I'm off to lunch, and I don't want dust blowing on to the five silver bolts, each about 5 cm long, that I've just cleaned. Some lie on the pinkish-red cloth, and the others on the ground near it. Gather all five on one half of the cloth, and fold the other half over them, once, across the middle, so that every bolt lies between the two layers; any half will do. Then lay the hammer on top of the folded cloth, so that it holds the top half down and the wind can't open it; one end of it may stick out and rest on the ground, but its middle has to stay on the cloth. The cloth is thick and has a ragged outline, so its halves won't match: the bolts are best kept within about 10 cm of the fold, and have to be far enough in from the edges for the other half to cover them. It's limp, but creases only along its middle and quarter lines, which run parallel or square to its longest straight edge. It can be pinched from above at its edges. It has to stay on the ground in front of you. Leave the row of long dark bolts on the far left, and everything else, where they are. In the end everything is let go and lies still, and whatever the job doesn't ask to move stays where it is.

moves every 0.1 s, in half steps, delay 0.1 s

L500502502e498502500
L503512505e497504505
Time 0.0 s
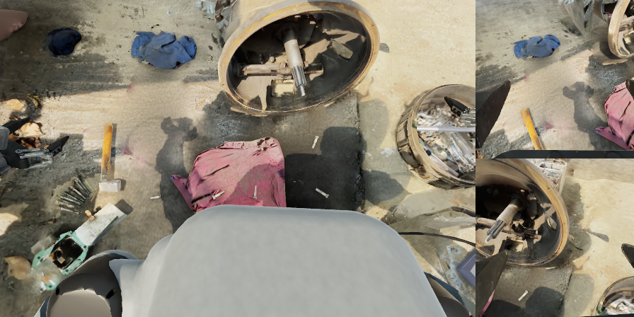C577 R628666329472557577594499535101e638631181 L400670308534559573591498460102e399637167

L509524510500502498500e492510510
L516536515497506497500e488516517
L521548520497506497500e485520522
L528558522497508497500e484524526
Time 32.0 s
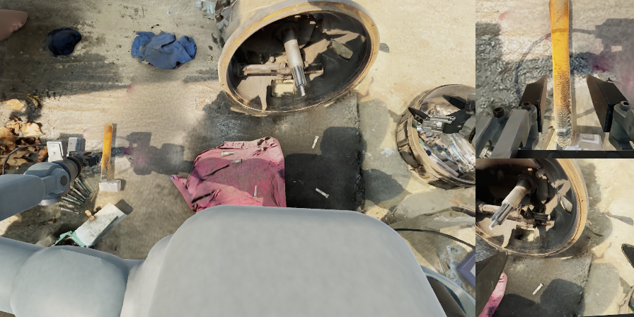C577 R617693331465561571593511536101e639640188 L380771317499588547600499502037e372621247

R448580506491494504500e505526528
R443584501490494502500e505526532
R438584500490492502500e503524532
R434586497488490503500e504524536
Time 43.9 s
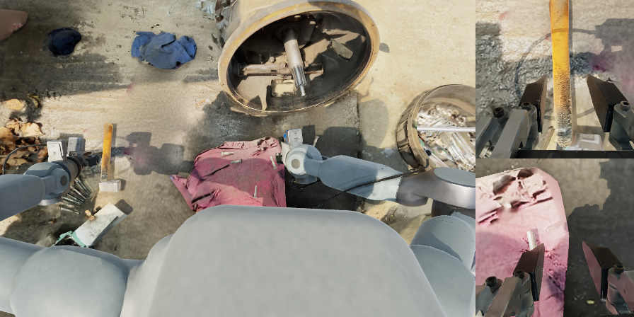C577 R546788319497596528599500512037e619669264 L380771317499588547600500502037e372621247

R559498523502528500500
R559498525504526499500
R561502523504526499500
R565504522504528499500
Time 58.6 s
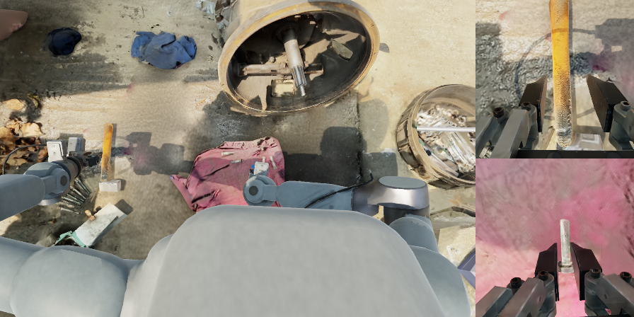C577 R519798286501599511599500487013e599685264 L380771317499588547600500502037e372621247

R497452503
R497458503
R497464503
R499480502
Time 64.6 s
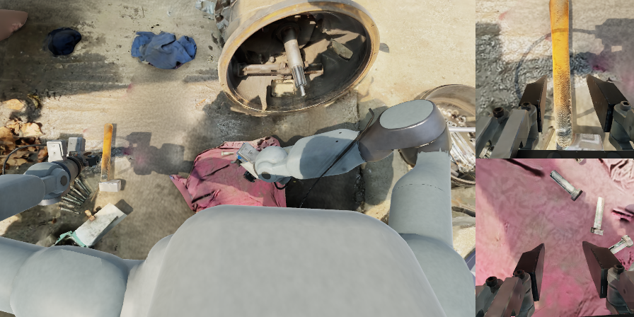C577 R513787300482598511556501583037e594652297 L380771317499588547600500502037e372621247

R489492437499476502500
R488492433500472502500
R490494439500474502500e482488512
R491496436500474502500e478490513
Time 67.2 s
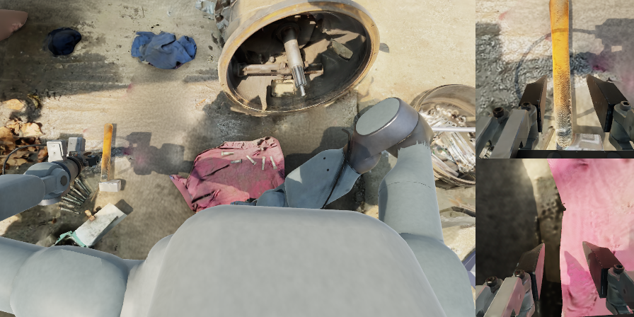C577 R508789265475597501508501600037e584655299 L380771317499588547600500502037e372621247

R501536504
R503534503e506530482
R503532503e509530479
R503532503
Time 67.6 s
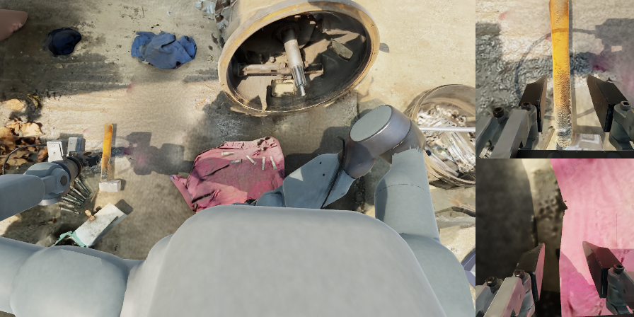C577 R507795265475597501506500600037e583659297 L380771317499588547600500502037e372621247

R499524506
R499518504
R499508502502500500463
R500504502500500500463e506508492
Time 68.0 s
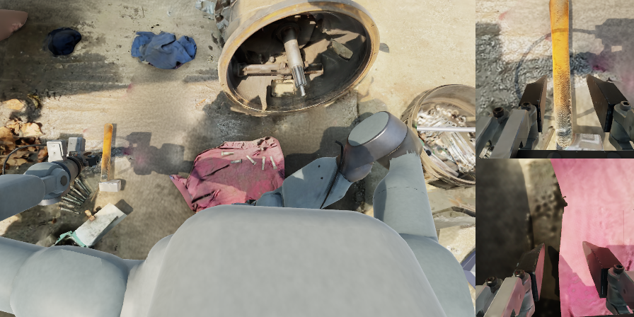C577 R508799266475597502507500600027e583662295 L380771317499588547600500502037e372621247

R500502502500500500474e509506494
R502502500500502498492
R502500500500500498492
R500500500500500500492
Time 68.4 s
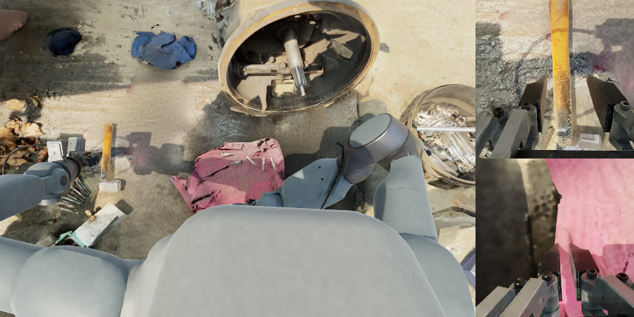C577 R508800266476597502507500600009e584663295 L380771317499588547600500502037e372621247

R500488502
R501476504
R501468506
R499468506
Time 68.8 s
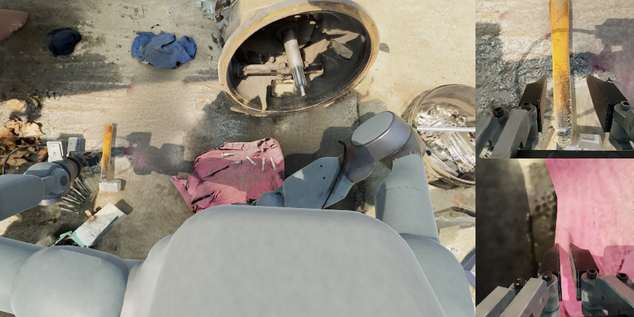C577 R508797266475597502507500600009e585661295 L380771317499588547600500502037e372621247

R499480506
R499492504
R499496504
R499498504
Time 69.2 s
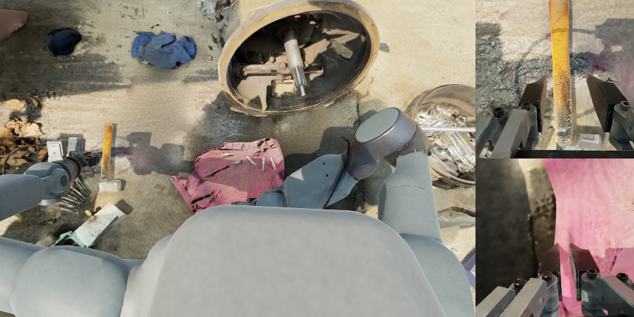C577 R508794267476597502507500600009e586659296 L380771317499588547600500502037e372621247

hold
hold
hold
hold
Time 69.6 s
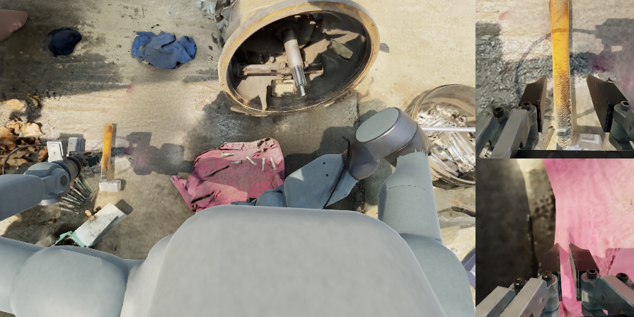C577 R508794267476597502507500600009e586659296 L380771317499588547600500502037e372621247

hold
hold
hold
R501482506
R501466512
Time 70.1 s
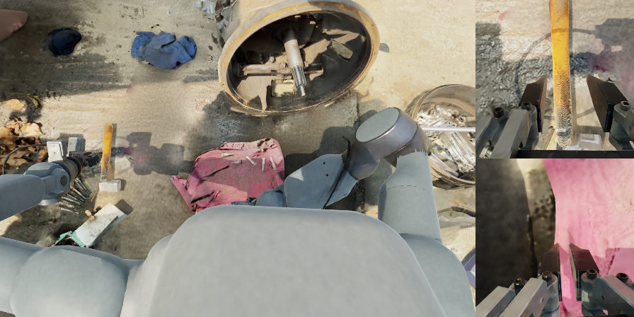C577 R508793267476597502507500600009e587658297 L380771317499588547600500502037e372621247

R502456516
R500452518
R501452522
R501454522
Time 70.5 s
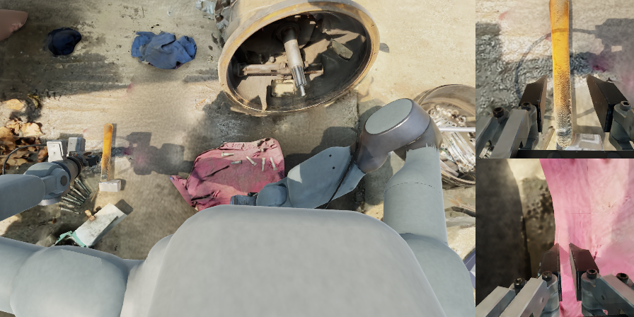C577 R508785271476597502507500600009e589652299 L380771317499588547600500502037e372621247

R502456526e495448524
R501458529e491444525
R502462534
R503466532
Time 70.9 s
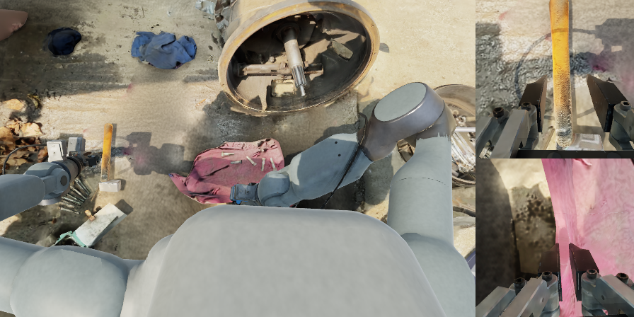C577 R509776277476597502507500600009e589643303 L380771317499588547600500502037e372621247

R505468538
R504470542e493450514
R502474545e489450515
R503478547
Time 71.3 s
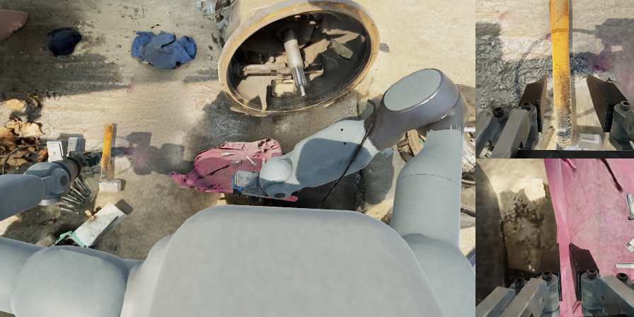C577 R509770285475597502507500600009e590634305 L380771317499588547600500502037e372621247

R506484550
R504486552
R503490557
R503492557
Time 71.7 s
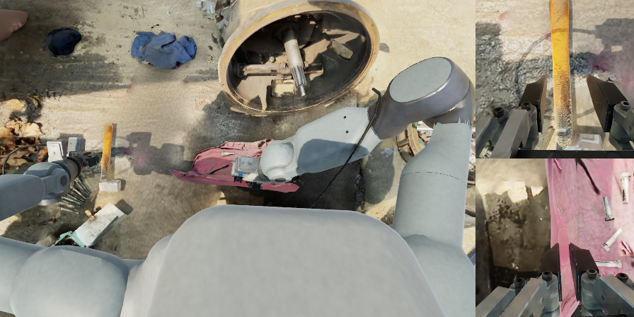C577 R510766296476597501507501600009e589627306 L380771317499588547600500502037e372621247

R503496557e487478507
R501500557e485482506
R503508555
R505512554
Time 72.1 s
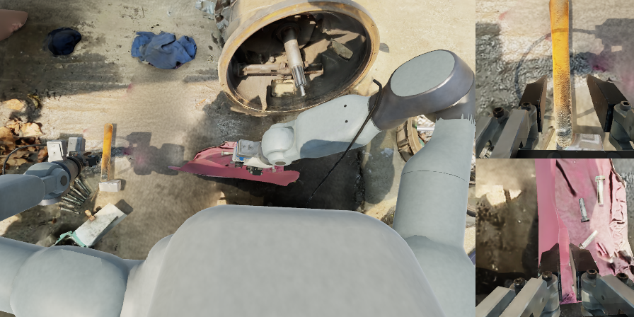C577 R511766306476597501507500600009e588624307 L380771317499588547600500502037e372621247

R505516554
R505518554
R504524550
R503528547
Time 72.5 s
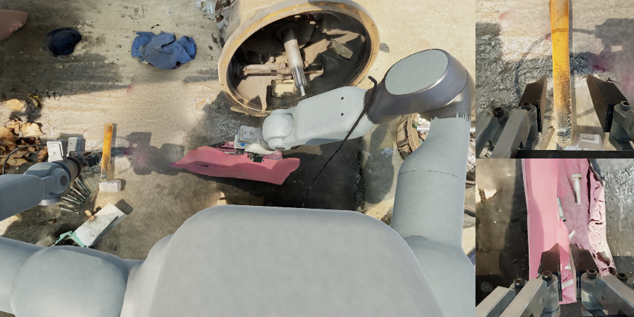C577 R512769315476597502507500600009e586624307 L380771317499588547600500502037e372621247

R502532543e495536497
R501536541e497542495
R500540535
R500542535
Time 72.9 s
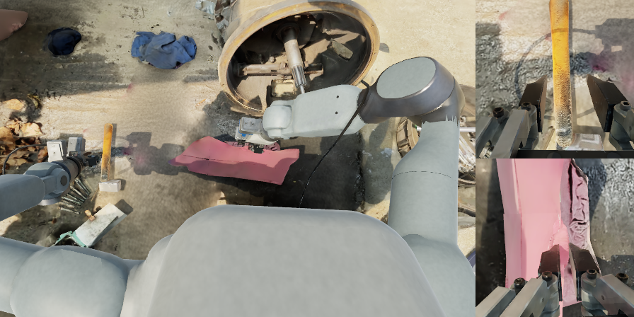C577 R513776325476597502507500600009e584631307 L380771317499588547600500502037e372621247

R499546529
R502548524e491552490
R500548518e497556486
R499548515
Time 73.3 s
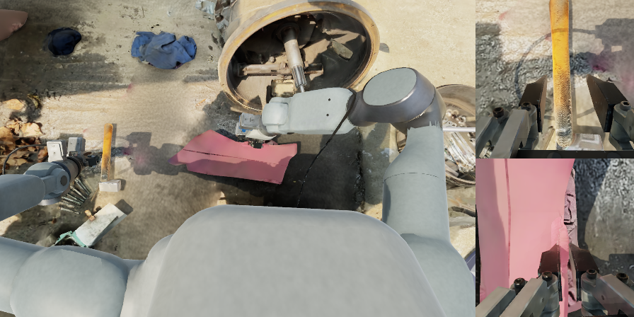C577 R513785330476597502507500600009e581639306 L380771317499588547600500502037e372621247

R501542512
R499538504
R500530498e501536487
R501524494e507534486
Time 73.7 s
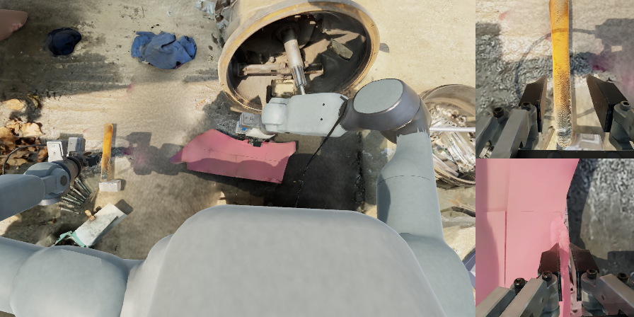C577 R513790333475597503507499600009e579645305 L380771317499588547600500502037e372621247

R500514492498502500522
R499504496498500500522
R500500498500500500518
R502502500500500500506
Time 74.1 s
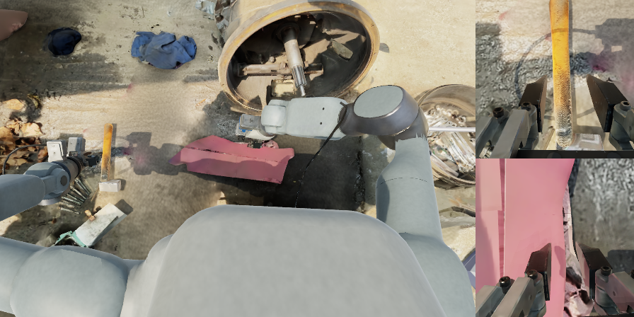C577 R513793332475597502507500600026e580649303 L380771317499588547600500502038e372621247

hold
hold
hold
R500486498
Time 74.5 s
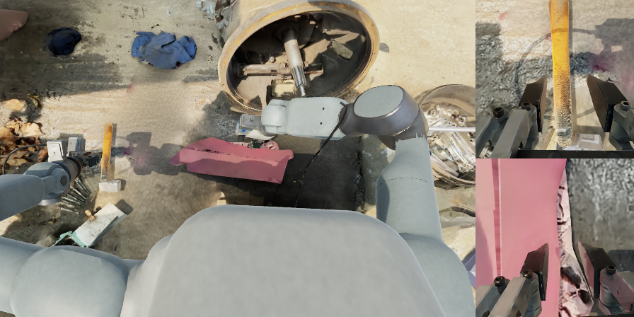C577 R513793332475597502508500600029e581648303 L380771317499588547600500502038e372621247

R500470498
R498456500
R498450500
R498454499
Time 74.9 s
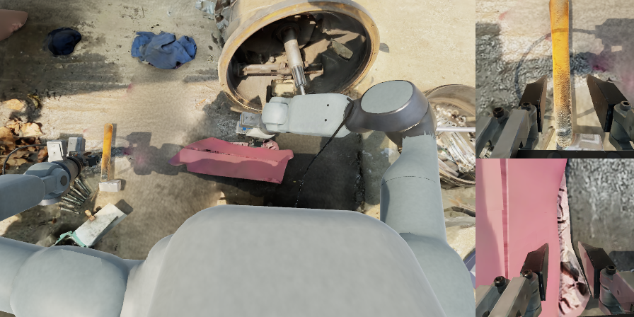C577 R513786332476597502507500600029e584644304 L380771317499588547600500502037e372621247

R496458499e523480501
R495476497e516492498
R495490497
hold
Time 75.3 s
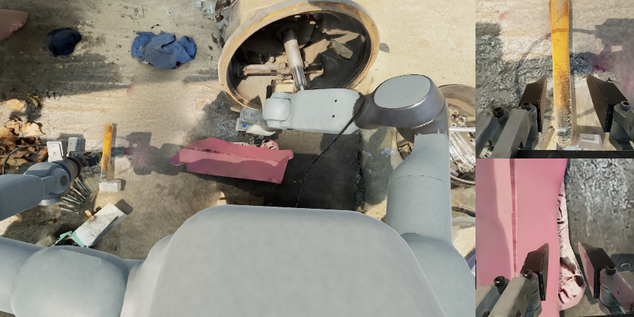C577 R513781332475597502508500600029e587641304 L380771317499588547600500502037e372621247

hold
hold
R508494492500502500500 L500510500
R514492482500506500500 L500518502502498501500
R517490477500506500500 L500522500
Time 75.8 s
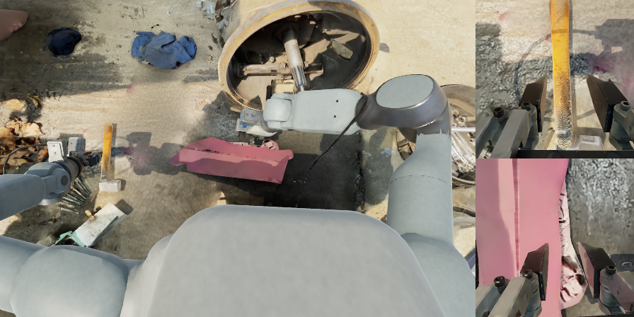C577 R514780331476597502509500600029e588640304 L380772318499588547600500503038e373621248

R506494482 L497516495
R508492484500504500500 L495510497500500500508
R514492482500508500500 L498510499500500500508
R519492477498508500500 L500512498500500500506
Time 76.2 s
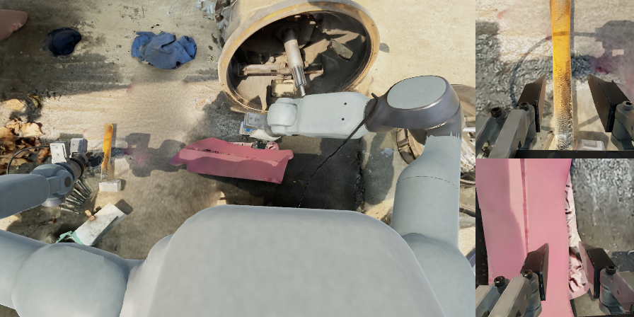C577 R517778327476597504513499599029e593638303 L380775318498588548600500503044e374623252

R517490477499506502500e515480501 L500514498
R518490479500506502500e513474501 L500514498
R522492478502506500500 L500512498
R516496480 L500508498
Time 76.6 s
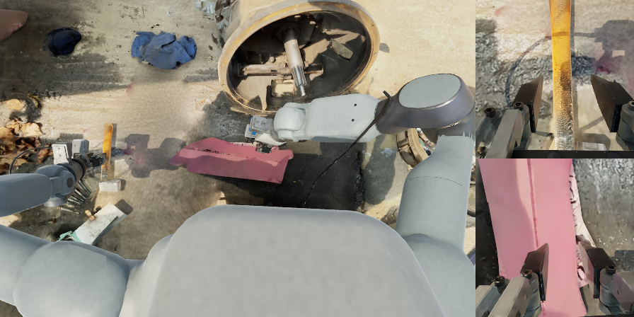C577 R520776324475597505518499598029e596636302 L380777318498588548600500503045e374624254

R518496479498504500500 L498510499
R523496484500506500500e510480500 L500510500502500500500
R527496483500508500500e508478500 L500510500
R526496481500506500500 L500512500
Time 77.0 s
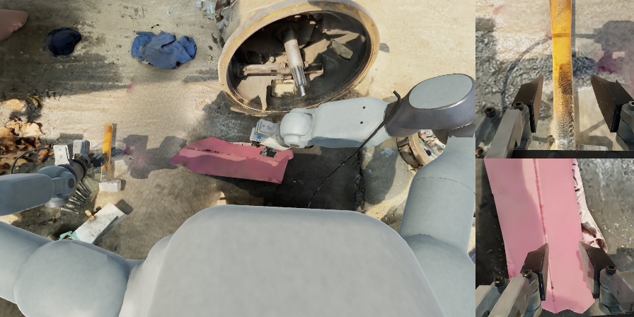C577 R524775321475597506522499598029e600634301 L380778318498587549600500503045e375625256

R526496479498508500500 L499512502
R526496479498508500500 L499510502
R524494482500506500500e514484497 L498510500
R518498488e500484502 L500506500
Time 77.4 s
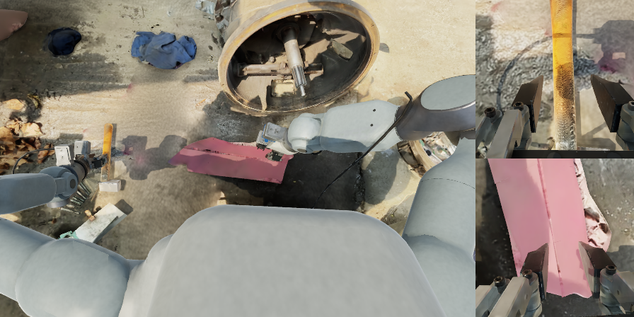C577 R530774317475597507527500596029e604631299 L379781318498587549600500503045e376627258

R518498490500504500500 L500506500502498500508
R522500489500506500500 L500508502502498500508
R529500485500508500500 L502512500500500500506
R529498485500508500500 L500510502
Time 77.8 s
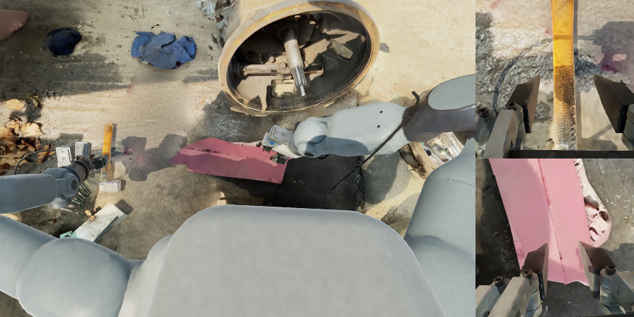C577 R533774316475597509530499595029e606629298 L379782318498587549600500504052e376628259

R527498485498506500500e515488492 L500510502
R527498485498506500500e513488495 L499510502
R530498487500508500500 L500510502
R520500489 L498506500
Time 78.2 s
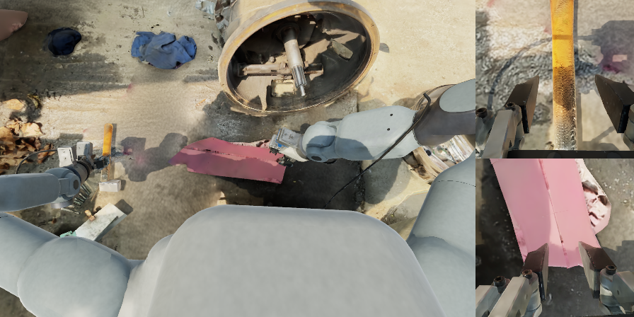C577 R539773314476597509535500594029e610628296 L379784318498587549600500504053e377630260

R516500488500504500505 L500506500502498500500
R520500489500506500505 L500508502
R530500487500508500500 L502512500
R530498487500506500500 L500510502
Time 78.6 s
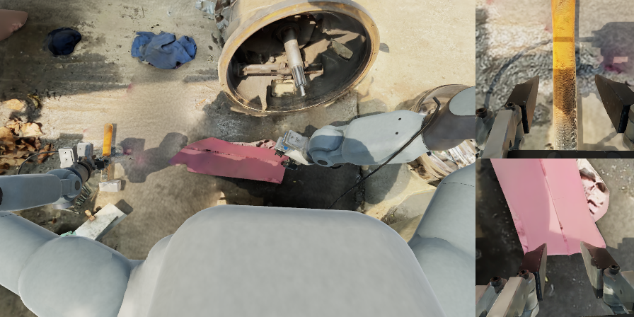C577 R543773312476597511539499592033e614627294 L379785318498587550600500505053e378631261

R529498485498506500500 L500510500
R528498487500506500500 L500510500
R528498487500508500500 L500510500
R516500490 L500506502
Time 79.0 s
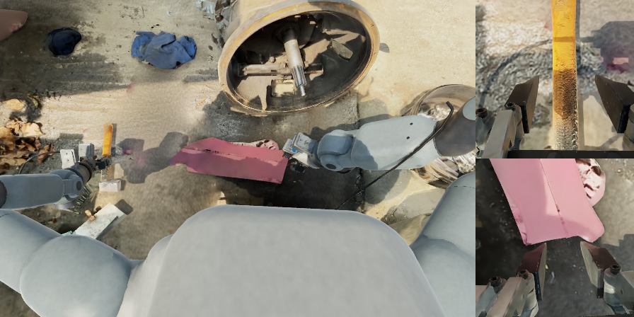C577 R549773310477597512543499590034e618626291 L379787318498587550600500505053e379633263

R518500490500504500500 L500506502
R522498489500506502500 L500508502
R532500486500508500500 L500510500
R530500487500508500500 L500510500
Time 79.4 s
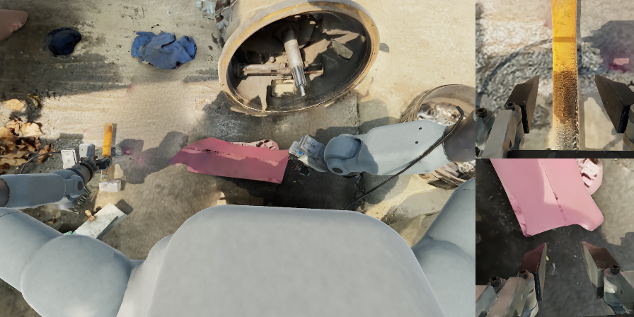C577 R553772308477596513547500588034e621625288 L379789318498587550600500505053e379634264

R528498487500506500500 L500510500
R528498487500506500500 L500510502
R528498487500506500500 L500510502
R518500490 L500506500
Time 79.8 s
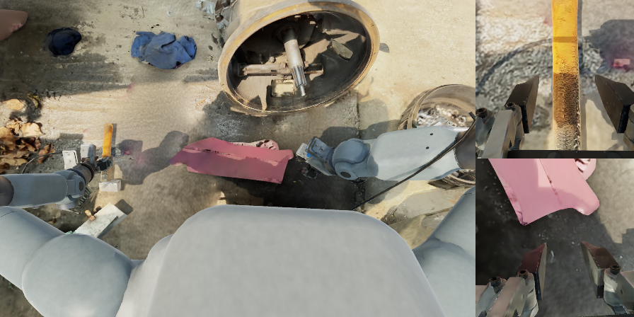C577 R559772305477596514551500586034e626624284 L379791319498587550600500505053e380636265

R519500491500504500500 L500506500
R522498491500506502500 L500508500
R530498487500508500500 L500510502
R529498485500508500500 L500512502
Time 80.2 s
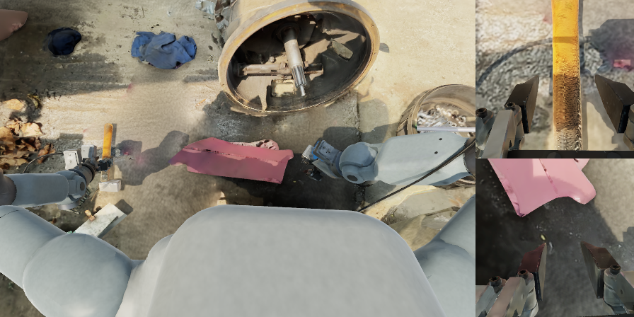C577 R563772303477596515555500584034e629623280 L379792318498587550600500505053e381637265

R526498488500508500500 L500512502
R530500487500506500500 L500510500
R519500491 L500506500
R520500489500506500505 L500508500
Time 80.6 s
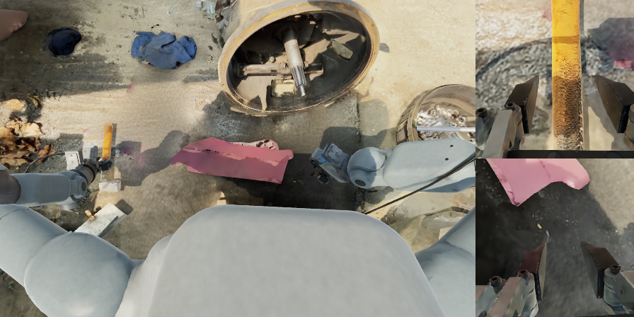C577 R568771301478596516558500581034e632622276 L379794318498587550600500505053e382639266

R522498489500506502505 L502510501
R526498488498506500500 L500508500
R515500492 L500504500502500501460
R503500497e508504490 L500502500502500501460
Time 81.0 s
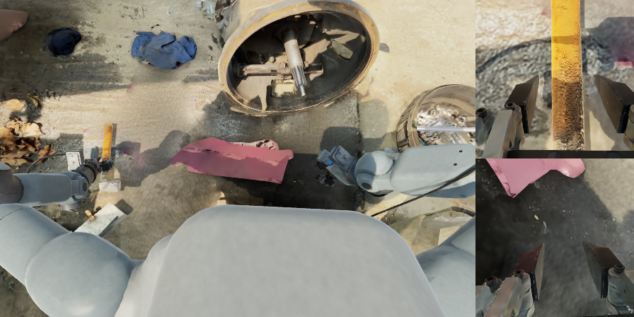C577 R572771300478596517561500579038e634621273 L379795319497586550600500505043e382640267

Re506504490 L502502500500500500460
L502502500500500500472
L502502500500500500472
L502502500500500500472
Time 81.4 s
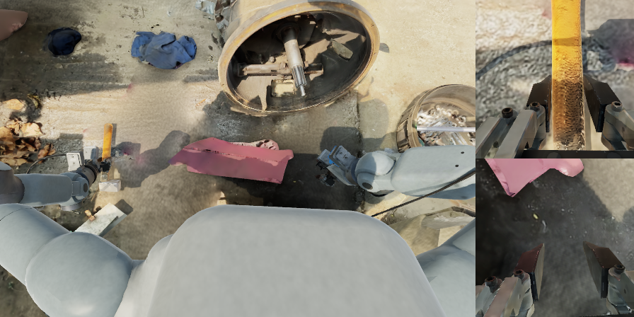C577 R572771300478596517561500579038e635622272 L379795319497586551600500505029e382640267

L502490500
L502478500
L500466502
L494470510
L496472511
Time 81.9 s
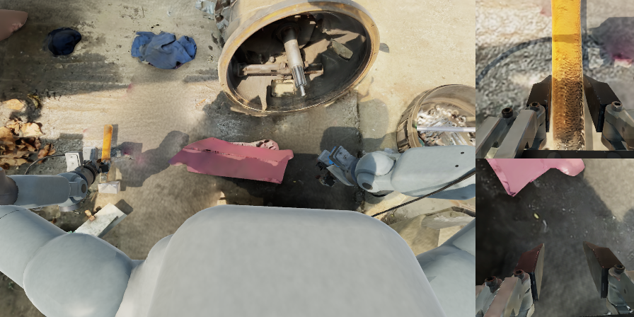C577 R572771300478596516561500579038e635622272 L380792317497587550600500505029e380637265

L498470509
L496464511
L496464511
L498470511
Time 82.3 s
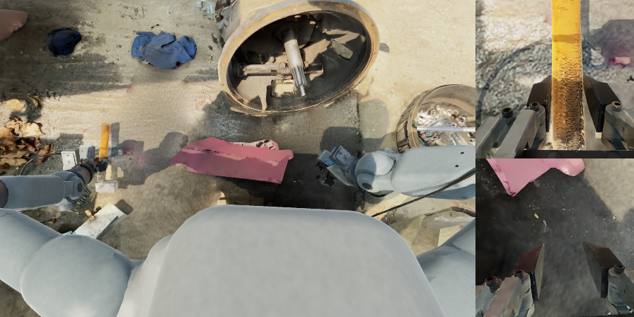C577 R572771300478596516561500579038e635622272 L380787317497587549600500504029e379633262

L498472511
L498472511
L498474511
L498476511
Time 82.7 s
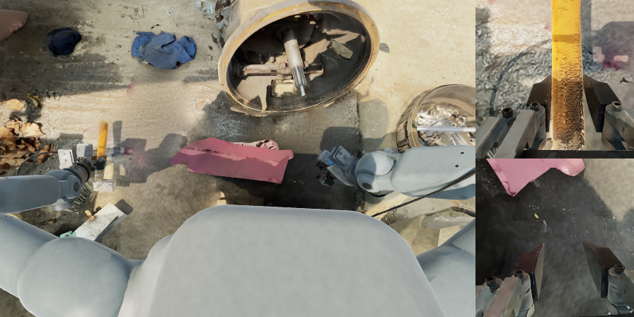C577 R572771300478596516561500579038e635622272 L380783317498587550600500505029e377629259

L498478509
L498478511
L498480511
L498480511
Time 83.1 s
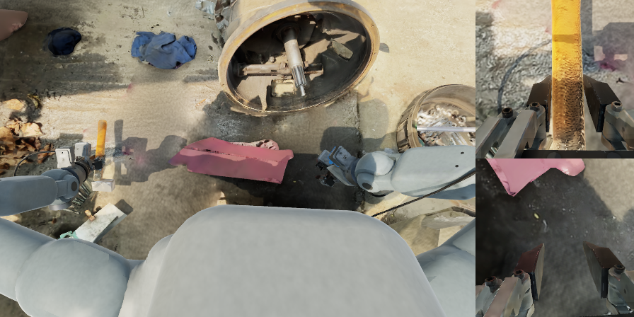C577 R572771300478596516561500579038e635622272 L380780317498587549600500505029e375627257

L496484511
L496484511
L498484511
L498482511
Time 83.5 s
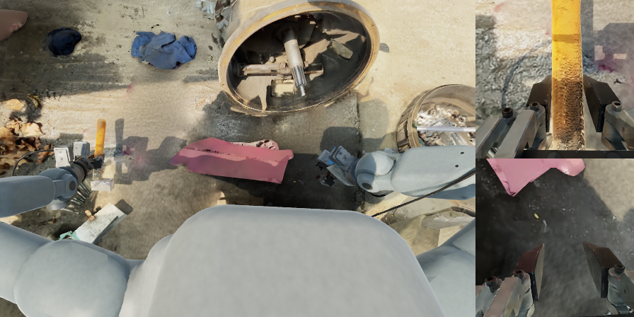C577 R572771300478596516561500579038e635622272 L380778317498587549600500505029e375625255

L498484509
L496484509
L496482509
L498482511
